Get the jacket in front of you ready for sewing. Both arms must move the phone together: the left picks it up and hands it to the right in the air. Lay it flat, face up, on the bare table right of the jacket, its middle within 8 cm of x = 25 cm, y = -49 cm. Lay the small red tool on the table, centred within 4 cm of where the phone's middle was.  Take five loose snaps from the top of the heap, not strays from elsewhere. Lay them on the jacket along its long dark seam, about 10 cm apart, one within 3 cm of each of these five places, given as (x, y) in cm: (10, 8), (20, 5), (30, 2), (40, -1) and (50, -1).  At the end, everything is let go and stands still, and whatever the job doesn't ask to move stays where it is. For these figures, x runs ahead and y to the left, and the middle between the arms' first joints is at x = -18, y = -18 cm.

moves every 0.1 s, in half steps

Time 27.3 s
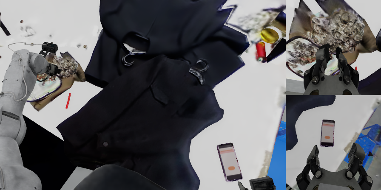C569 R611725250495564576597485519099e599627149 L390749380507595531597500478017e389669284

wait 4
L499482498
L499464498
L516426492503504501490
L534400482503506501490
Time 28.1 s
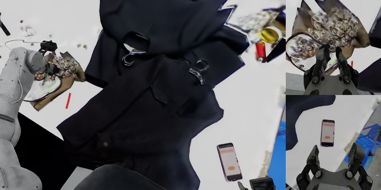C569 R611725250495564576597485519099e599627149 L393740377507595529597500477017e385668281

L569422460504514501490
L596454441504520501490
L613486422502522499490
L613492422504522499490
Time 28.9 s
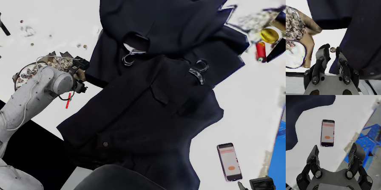C569 R611725250495564576597485519099e599627149 L435732348515595529588500452017e376669269

L621496420502522499490
L623494421502522499490
L624492423503522497490e526512521
L622494423503522497490e530512528
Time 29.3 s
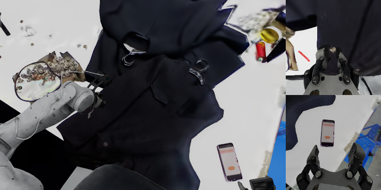C569 R611725250495564576597485519099e599627149 L458733331519595526580500441017e381673271

L608516432504522499490
L601536437503518497490
L565554460501512497490
L534560482501506497490
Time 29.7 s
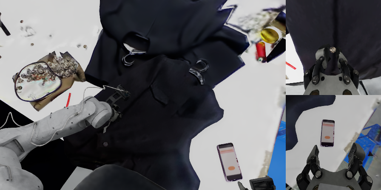C569 R611725250495564576597485519099e599627149 L474741321523594525574500432017e388679272

L508546499e508504504
L504528499e503496508
L499508509503500501514
L499500509502500499511
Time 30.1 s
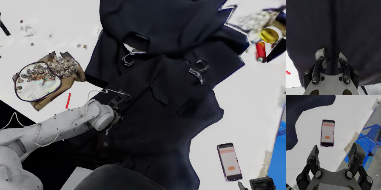C569 R611725250495564576597485519099e599627149 L475747320524594525573500432022e389680272

L498498507502500499509
L498500507
L498498507
L498498507
L499498504
L499498504
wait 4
L498480501
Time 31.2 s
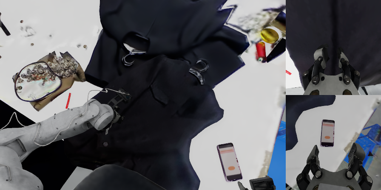C569 R611725250495564576597485519099e599627149 L475746320523594526573500432027e389679272

L497462503
L474436523502494499500
L449424542504490499500
L415446568506486500500
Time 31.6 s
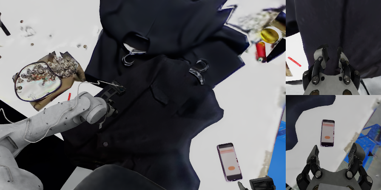C569 R611725250495564576597485519099e599627149 L467735326523593528576501435027e383673274

L395478577506484500500e443440494
L382496583506482500500e448442488
L380500584505482503500
L380500582505480503500
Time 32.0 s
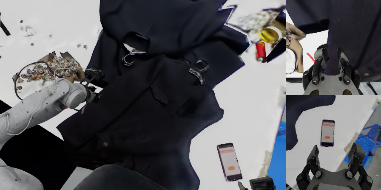C569 R611725250495564576597485519099e599627149 L445733343519592534583503445027e374663272

L382500583506480500500
L380500582506480500500
L380502582504480501500
L382500583504482501500
